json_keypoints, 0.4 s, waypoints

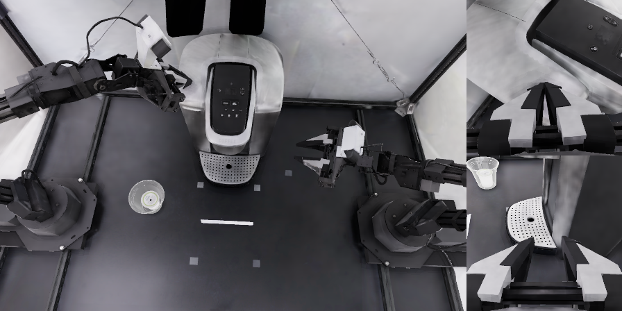R 155 -182 165, 23 93 -27, 97 -21 11, 30. L 238 103 317, 46 -68 -58, -83 -56 -1, 0. Camera -209 -9 878, 44 0 -90, 4 -100 2
{"right": {"points": [127.7, -294.2, 198.0, 130.6, -176.9, 162.4, 179.5, -187.3, 167.7]}, "left": {"points": [183.1, 184.5, 387.1, 229.4, 97.9, 317.4, 246.0, 109.1, 317.5]}}

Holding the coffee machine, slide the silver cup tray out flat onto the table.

{"right": {"points": [169.5, -253.2, 96.2, 158.5, -142.4, 44.9, 208.1, -148.9, 44.6]}, "left": {"points": [183.1, 183.9, 381.1, 229.4, 97.0, 311.8, 246.0, 108.1, 311.9]}}
